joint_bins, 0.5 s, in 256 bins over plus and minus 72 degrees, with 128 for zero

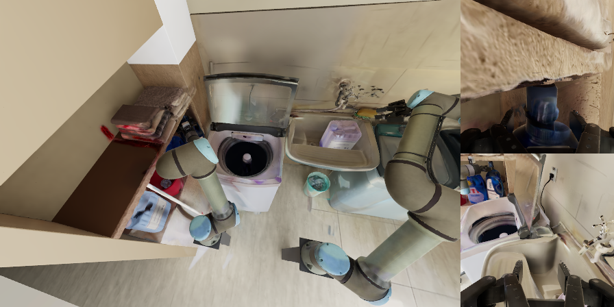R joints -114 -128 -42 -110 145 79, 695 -518 401, 25 79 -55, 95 -30 0, 49. L joints -55 -115 -121 53 96 180, 611 599 317, 76 64 -4, 64 -76 0, 73. Camera -57 42 1073, 50 20 -84, 21 -97 -10

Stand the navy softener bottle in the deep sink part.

128 128 128 128 128 128 145 128 126 131 127 128 128 86
